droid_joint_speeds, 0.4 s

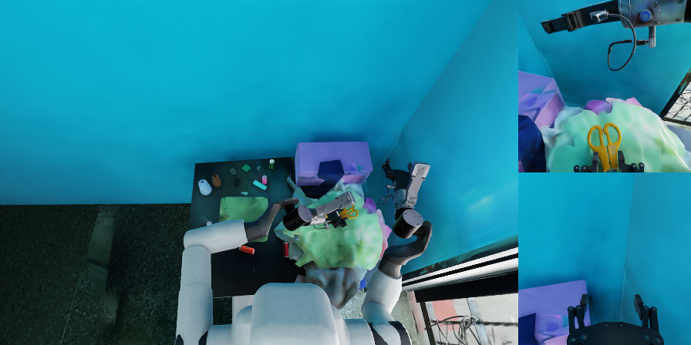R joints 12 18 24 -116 14 58 2, 531 -454 292, 93 -25 -26, -26 -96 0, 71. L joints -69 6 83 -87 -73 41 6, 393 -254 168, 21 -76 -61, -97 -26 0, 31. Camera 75 50 1198, 45 0 -90, -4 -100 -2

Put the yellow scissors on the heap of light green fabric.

[0.00, 0.00, 0.00, 0.00, 0.00, 0.00, 0.00, 0.00, 0.03, 0.00, 0.04, 0.03, 0.04, -0.05, -0.03, 0.89]
